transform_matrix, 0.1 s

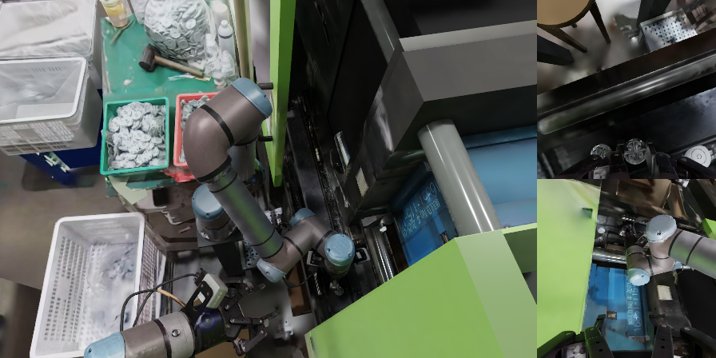R 116 -73 558, 84 22 -50, -26 97 0, 52. L 368 32 69, 12 -4 -99, 38 93 1, 28. Camera 103 -173 1318, 8 43 -90, 98 -18 0
right matrix: -0.485 -0.257 0.836 0.116 -0.131 0.967 0.221 -0.073 -0.865 -0.002 -0.502 0.558; gripper: 0.052
left matrix: -0.917 0.379 0.123 0.368 0.377 0.925 -0.042 0.032 -0.129 0.007 -0.992 0.069; gripper: 0.028

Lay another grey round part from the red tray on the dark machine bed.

left matrix: -0.917 0.378 0.124 0.369 0.376 0.926 -0.042 0.032 -0.131 0.008 -0.991 0.061; gripper: 0.000
